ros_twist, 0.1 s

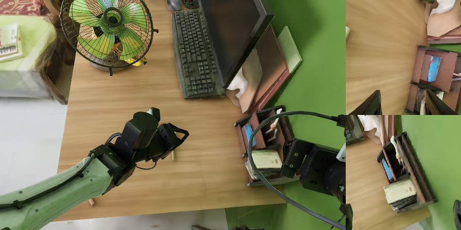R 176 -343 302, 60 -22 -77, -34 -94 1, 98. L 294 -113 98, 35 -74 -57, 20 -54 82, 43. Camera 95 -61 675, 43 -6 -90, -7 -100 3

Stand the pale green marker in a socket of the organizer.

right_twist: {linear: {x: -0.005, y: 0.000, z: -0.003}, angular: {x: 0.04, y: -0.01, z: -0.12}}
right_gripper: {position: 0.098}
left_twist: {linear: {x: -0.023, y: 0.118, z: -0.017}, angular: {x: 0.10, y: 0.53, z: 0.42}}
left_gripper: {position: 0.044}
